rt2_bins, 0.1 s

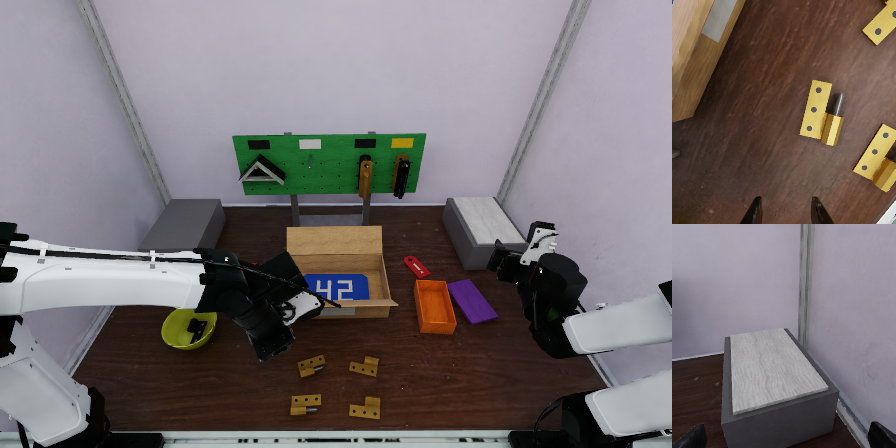R 354 -419 170, 96 -26 -8, -27 -96 -2, 94. L 170 106 92, 19 -21 -96, -86 -50 -6, 29. Camera -162 2 664, 77 0 -63, 0 -100 0

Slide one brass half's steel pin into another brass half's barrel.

0 128 128 128 128 128 128 0 127 126 126 128 129 125 173
